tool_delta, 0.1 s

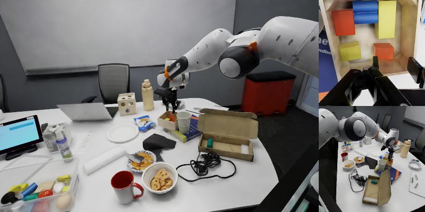R 37 492 985, -8 99 11, -76 -13 63, 49. Camera 615, -3 42 91, 100 8 0

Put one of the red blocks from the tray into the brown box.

R500500524500500500499
